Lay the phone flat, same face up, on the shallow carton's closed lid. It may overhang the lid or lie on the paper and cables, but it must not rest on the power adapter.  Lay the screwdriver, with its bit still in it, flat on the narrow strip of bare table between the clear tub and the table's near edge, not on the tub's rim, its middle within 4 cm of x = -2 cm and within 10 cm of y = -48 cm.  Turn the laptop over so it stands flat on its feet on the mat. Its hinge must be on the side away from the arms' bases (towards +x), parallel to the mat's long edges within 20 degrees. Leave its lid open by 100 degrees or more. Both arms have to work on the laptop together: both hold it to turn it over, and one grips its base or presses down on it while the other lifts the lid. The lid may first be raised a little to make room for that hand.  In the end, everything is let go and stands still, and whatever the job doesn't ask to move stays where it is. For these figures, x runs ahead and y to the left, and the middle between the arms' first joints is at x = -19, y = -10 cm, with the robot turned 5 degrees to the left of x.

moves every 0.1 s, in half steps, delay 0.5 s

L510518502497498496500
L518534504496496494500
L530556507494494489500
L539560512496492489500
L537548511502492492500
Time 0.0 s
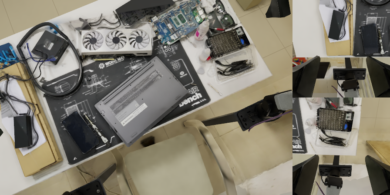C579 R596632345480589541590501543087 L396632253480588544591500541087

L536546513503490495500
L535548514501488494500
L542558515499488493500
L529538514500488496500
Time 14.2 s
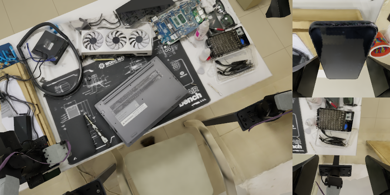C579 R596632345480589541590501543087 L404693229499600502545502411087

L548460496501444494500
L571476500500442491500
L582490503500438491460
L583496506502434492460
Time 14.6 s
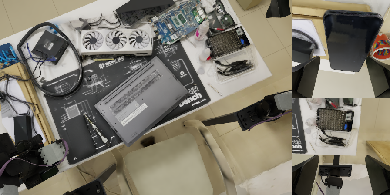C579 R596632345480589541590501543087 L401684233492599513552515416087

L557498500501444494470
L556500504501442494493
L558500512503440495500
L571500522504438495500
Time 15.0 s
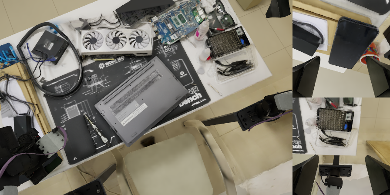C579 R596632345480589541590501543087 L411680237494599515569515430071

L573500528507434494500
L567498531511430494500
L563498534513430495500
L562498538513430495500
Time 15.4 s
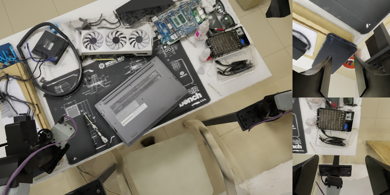C579 R596632345480589541590501543087 L422681238495599514585511448042

L563498541514432493500
L560500541514432493500
L561500540514432493500
L560500541514432493500
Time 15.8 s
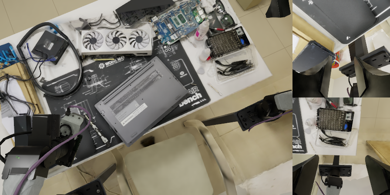C579 R596632345480589541590501543087 L434681241496599512596507472042

L558500541515434492500
L554506541515434492500
L552512540515434492500
L543528536514436493500
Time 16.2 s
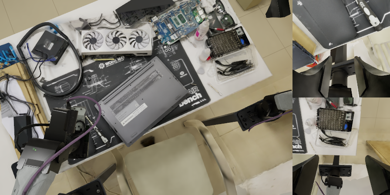C579 R596632345480589541590501543087 L444682244496599514600504501042

L535540534514440493500
L519540525511452496500
L507544514507462499500
L501542512506470501500
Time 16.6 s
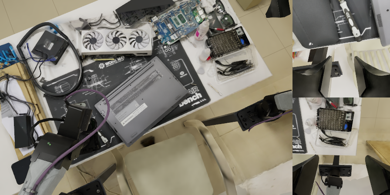C579 R596632345480589541590501543087 L453684248496599515595499530042

L498540508506476501500
L497536505505482503500
L497532505505484503500
L497530507505486504500
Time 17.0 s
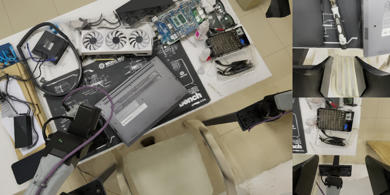C579 R596632345480589541590501543087 L458689251496598518585494552042

L496530505503488504500
L495530502503488504500
L493526501502490505500
L493520501502492505500
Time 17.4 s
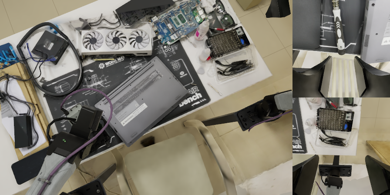C579 R596632345480589541590501543087 L459693251496598519580492559042

L493516501502496505500
L494514499502496505500
L492514498501498507500
L490514498501498507500
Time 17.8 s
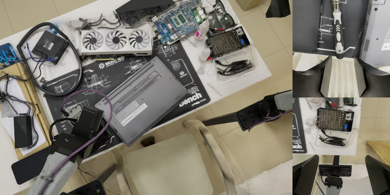C579 R596632345480589541590501543087 L459696252496598519577491563042

L493510497
L496506498
hold
hold
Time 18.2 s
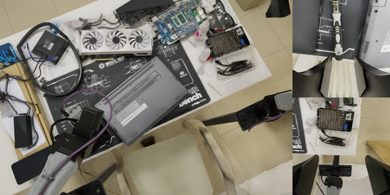C579 R596632345480589541590501543087 L459696252496598520576490564042

hold
hold
L510510489495506502500
L519518483490512502500
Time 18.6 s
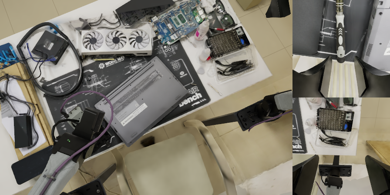C579 R596632345480589541590501543087 L458697252493598520576492564042

L518518484490510502500
L509520486489506504500
L501520489490502502500
L498520490490500502500
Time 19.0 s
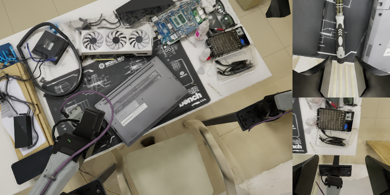C579 R596632345480589541590501543087 L458698252493598520576492564042

L498518490490500502500
L498516490490500502500
L498514490490500502500
L498514490490500502500
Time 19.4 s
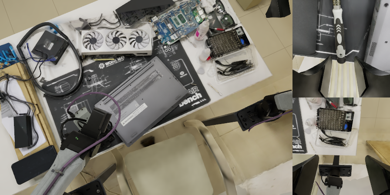C579 R596632345480589541590501543087 L460701249491598515579498561042

L499510493493500501500
L501506494
L503506493496502500500
L503506493
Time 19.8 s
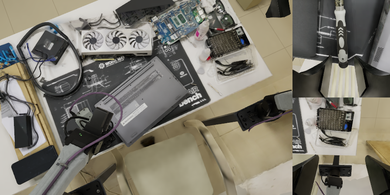C579 R596632345480589541590501543087 L460704248489599511579502561042

L503506493
L503506493
L503506493
L503506493
L503506493
L503506493
L503506493
L503506493
L503506493
L503506493
L503506493
L503506493
L503506493496502500460
L503506493496502500460
L495506487492502503479
L492504483489502504484
L494504484490502502484
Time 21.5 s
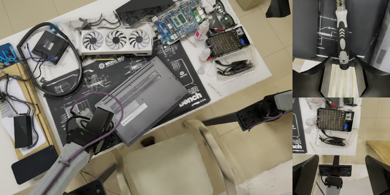C579 R596632345480589541590501543087 L460705248489599510579503561041

L494504484492502503484
L494474484493500501490
L494444484495500497490
L494446484
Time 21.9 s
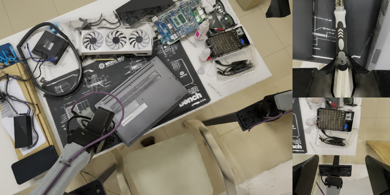C579 R596632345480589541590501543087 L461705250490599512579500561017

R488504492498500504460 L505420498502500492490
R478508485498500508460 L515402509509500486490
R471512482498500510476 L523390513511500481490
R457510473499498517500 L541398521514502476490
R446504468501498522500 L560414524514506471490
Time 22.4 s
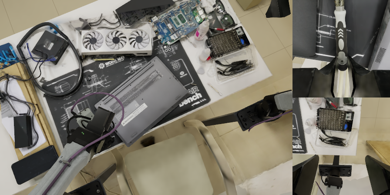C579 R596632345480589541590501543087 L460703247489599508579504561017

R443500466501500525500 L568428525514508469490
R432504461500500529500 L579438530515510467490
R422510459496500531500 L584442537517510464490
R414514453495498535500 L590444549521510461490
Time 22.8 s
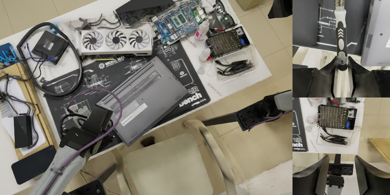C579 R594636343479591536590503544047 L462692251493599514579497561017

R433502469497500530500 L574454544518506466490
R433500469494500531500 L578454550520508467490
R426502465492500532500 L586450556521508464490
R416512454487498532500 L600444565524510458490
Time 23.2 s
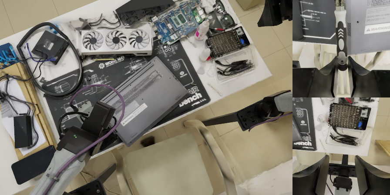C579 R586639337471590533588512545047 L470686253503598518581487557017

R433502464492498527500 L582446556521508464490
R432500466491500529500 L585444555522508462490
R427500461488500530500 L590442558523510460490
R417508450483496532500 L603438564527512457490
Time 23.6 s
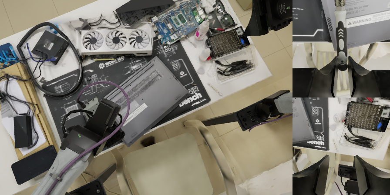C579 R576643331461588528586523545047 L478685257513597521582478553017

R434500462487498527500 L586440556524510463490
R433498464485498526500 L589434560525510461490
R427498461485498528500 L593430561524512458490
R416506449480494528500 L605428567525514456490
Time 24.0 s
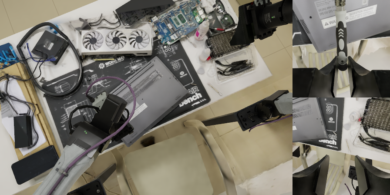C579 R567647325454586521583534545047 L487683262523594526580466549017

R435502460483496523500 L589432555522512462490
R433500464481498522500 L587428554523512460490
R425506462476498522500 L589424555526514459490
R415518451472494522500 L599422562528516455490
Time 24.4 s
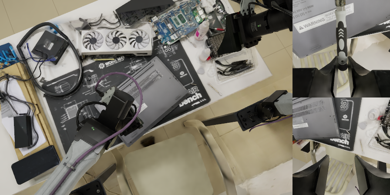C579 R558651319446583513579544544047 L496682268534589530578456544017

R432514461476496518500 L584424551525514461490
R431510463474498517500 L574426544521512464490
R425506462474498517500 L565424540522512468490
R417514452470494517500 L565424541522512468490
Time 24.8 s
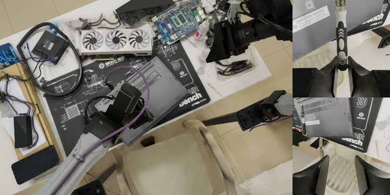C579 R549653313440580505574553541047 L505681273543584532575446539017

R433512460474496512500 L556428535521510470490
R441508466476498513500 L546432528517508473490
R448502469479498512500 L540434523516508476490
R451504468479496512500 L536438521515508478490
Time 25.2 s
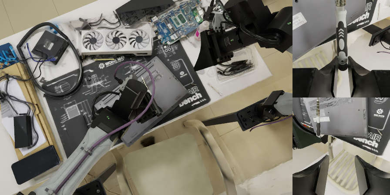C579 R539657307436577495570561536047 L512679277552579534571439534017

R455506470481496509500 L534438521515508478490
R466500478483498508500 L533438520514508480490
R471498477486498507500 L533438520516506481490
R474498479488498507500 L528446520515506483490
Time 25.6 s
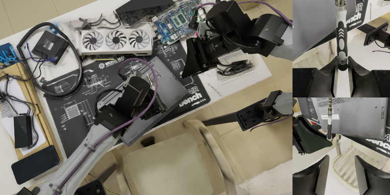C579 R531660302434574486568567531047 L515678279555576535569435532017

R474500479488496507500 L519464511510504487490
R474502479486496507500 L509480504505502494490
R474504479487496505500 L502488501
R475502477487496505500 L500492500
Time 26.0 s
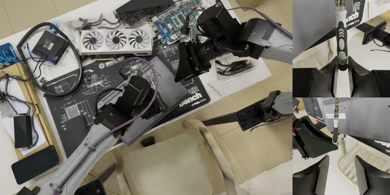C579 R527662300433572481567569527047 L517675280558573536567432530017

R481500480489496506500 L498494499
R485496484491496505500 L498494499
R489496486493496506500 L498494499
R491496487494496504500 L498494499
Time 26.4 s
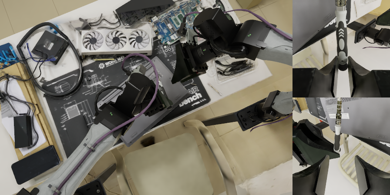C579 R524662299432571479566571525047 L520671282562569537564428526017

R491496487494496504500 L498494499
R493496488494496504500 L497494501
R494498490494496504500 L497494501
R494498493 L497494501
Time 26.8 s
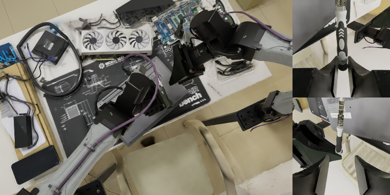C579 R523663298432570477566571524047 L520671282562569537564428526017

R497500496 L497494501
L497494501
L497496501
hold
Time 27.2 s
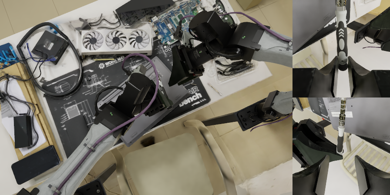C579 R522662296432569475565573523047 L520671282562569537564428526017

hold
hold
hold
hold
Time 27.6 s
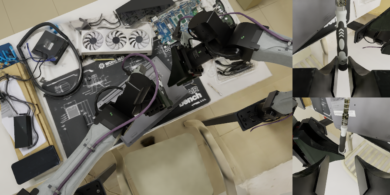C579 R521662296431568474564574523047 L520671282563569537564428526017

R490510498
R481520493
R474526490
R472524494
R474518499
R481508507504506502500
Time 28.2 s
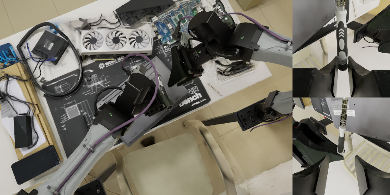C579 R521662296431568474564574523047 L520670282563568537564427525017

R485508508504506500500
R485510508506506501500
R483516508507506499500
R482516505505506498500
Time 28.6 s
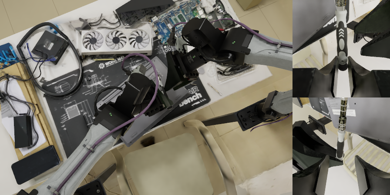C579 R518666293432568471564574523047 L520670282563568537564427525017

R483516508505506498500
R487512509505506498500
R491508514507506499500
R494504513507506499500
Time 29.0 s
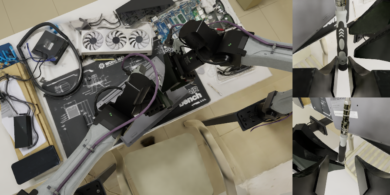C579 R516667292432567471563574522047 L520670282563568538564427525017

R494504513507506499500
R497504512507506499460
R497504512506504501460
R498504510504504500468
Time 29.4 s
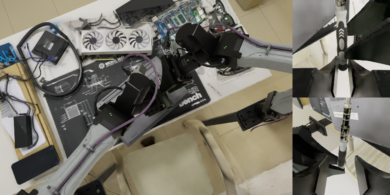C579 R514669291432567470563574522047 L520671282563568538564427525017

R497502507504502500485
R499502506503502499485
R497500505502502501485
R497500505
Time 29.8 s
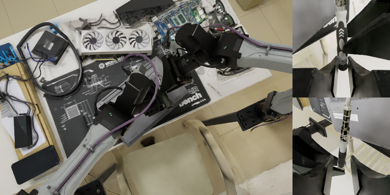C579 R514669292432568472564574522015 L520671282562568538564428525017

R497500505
R497500505
R498500504
R498500504
R498500504
R498500504
hold
L503500499498502499532
L504500497498502499532
L504500497498502499527
R503498493 L502504496
R505498489496496498490 L500506496
R505498489495496497490 L499506497
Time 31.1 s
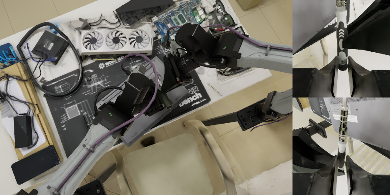C579 R514669293431568473564574522014 L520671282562569538564428526021

R504498491495496497490 L499506497
R506498492 L480486486499494502500
R506496492 L460466477501490503500
R504496491 L458466476501490503500
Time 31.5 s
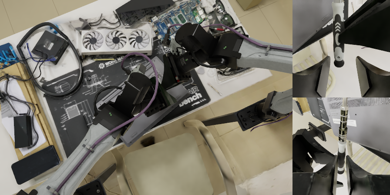C579 R513670294431568476564573523014 L520670282563568538564427525048

R527478499505494498490 L445476461505480509500
R548460511516492499490 L435504450505470518500
R547456513517494501490 L441526457500470520500
R561448520531488504490 L450538456506464520500
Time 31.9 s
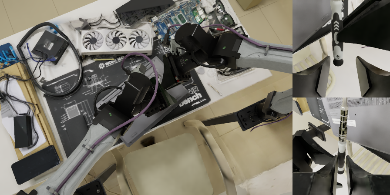C579 R513670294431568476564573523014 L519668281563567538563427525048

R572450525542482504490 L458554458512458521500
R585468527548474501490 L453574449519452520500
R592484530553472496490 L457564460530448516500
R595498529554470492490 L456550475540446508500
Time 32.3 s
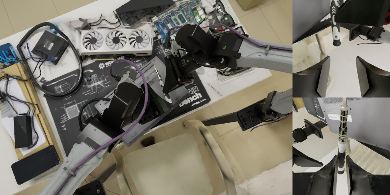C579 R518671293435572474567570525014 L513660274559566546562426526048

R600508527553468490490 L458542482546446502500
R603516524552466487490 L457538484549446494500
R608520524550466484490 L457534484552448489500
R608522524549464481490 L459524488551450482500
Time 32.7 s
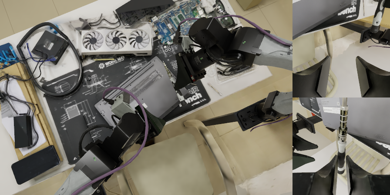C579 R528665295436574478562566542014 L508670261546570555566432532048

R608520524549462481490 L460516492550454477500
R610522525548462478490 L466494511547474500500
R611522523546460477490 L472478522544492525500
R612520524544460477490 L479474530545512563500
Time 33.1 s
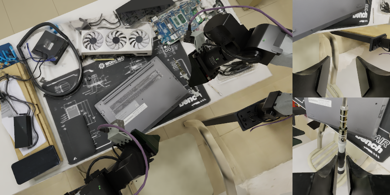C579 R540665297441579485555553564014 L504681250534560572564429529048

R612520524543458474490 L480484524547530597500
R615520523541458473490 L485486517549542620500
R618522522540456470490 L484494515550548634500
R622522522537456469490 L477506511549550645500
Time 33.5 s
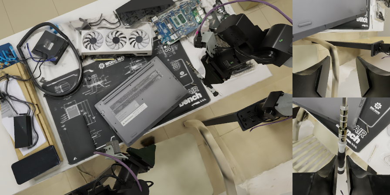C579 R553668300448585491545536582014 L502684247529546584561424521048

R622520522536456466490 L468512512549550649500
R594516516526466473490 L468510512537534615500
R595516514524466472490 L466506511537532610500
R601518515523466469490 L468502512539534615500
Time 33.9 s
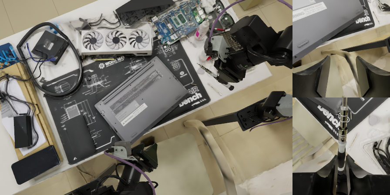C579 R566670303457590497530518594014 L503681248529540587589456491048

R593514513520472472490 L472504509533528599500
R596520512519468469490 L473502510535530605500
R600528512518466466490 L473500511538532611500
R593530508515470467490 L475500510534528598500
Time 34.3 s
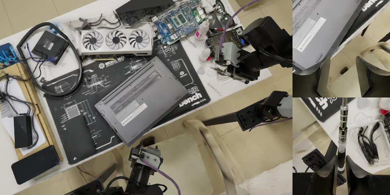C579 R578672305465594501514504599014 L503682249529540587593512464048

R587542508514466467490 L475498510533524590500
R577554510511462468490 L480492510532522583500
R565550508509468471490 L482492509527516566500
R546554515513468477490 L470504499531508552500
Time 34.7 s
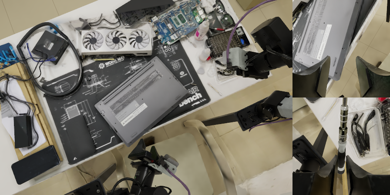C579 R589675308473596505502496600014 L502682249528541587567556452048

R530558521515466483490 L454514489536502541500
R523572522514466484490 L440530478538498536500
R515574525516466485490 L429538478540496537500
R510574527515466487490 L432528481540492528500
